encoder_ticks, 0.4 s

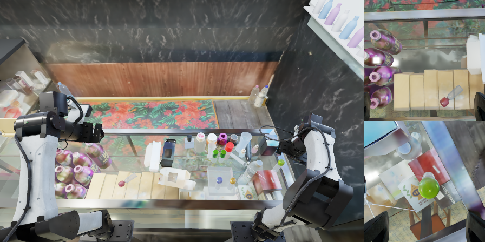R joints -29 88 76 -68 0 1, 267 -458 147, 16 -9 -98, -50 -87 0, 67. L joints 12 76 99 -84 5 12, 275 352 309, 49 1 -87, -2 -100 -2, 98. Camera -106 -11 859, 63 2 -78, 1 -100 -1
1719,3049,2911,1278,2048,2057,67,2185,2913,3171,1098,2109,2186,98

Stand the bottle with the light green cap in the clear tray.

1716,3061,2863,1335,2048,2054,66,2185,2913,3171,1098,2109,2186,98
